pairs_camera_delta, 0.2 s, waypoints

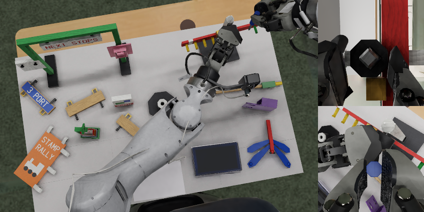R 225 -206 916, -62 -12 77, 63 -67 40, 12. L 186 -185 1028, 49 -86 15, 0 17 99, 33. Camera 1186, 0 -17 -99

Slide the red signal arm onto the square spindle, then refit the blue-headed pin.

R: position x=+0 y=+0 z=+0 rotation rx=-0.1 ry=+0.0 rz=+0.0 grip=-12 | L: position x=-2 y=-5 z=+1 rotation rx=+0.0 ry=+0.0 rz=-0.1 grip=-21
